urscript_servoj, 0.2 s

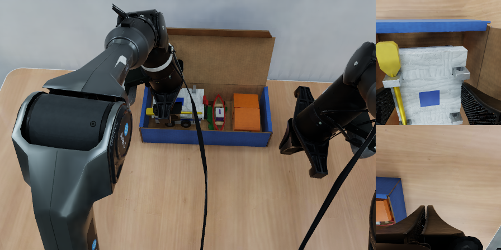R joints -11 94 -64 18 67 71, 300 -137 107, 3 27 -96, -100 -6 -4, 4. L joints -7 114 -85 -11 58 -92, 422 82 71, 15 -18 -97, 99 4 15, 73. Camera -30 23 655, 56 4 -83, 7 -100 0
servoj([-0.1941, 1.6488, -1.1255, 0.3068, 1.1720, 1.2428]) # right
rq_move(245) # right
servoj([-0.1246, 1.9974, -1.4918, -0.1992, 1.0064, -1.5988]) # left
rq_move(67) # left

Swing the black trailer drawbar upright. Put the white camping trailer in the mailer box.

rq_move(246) # right
servoj([-0.1288, 2.0203, -1.4565, -0.2169, 0.9530, -1.5766]) # left
rq_move(172) # left
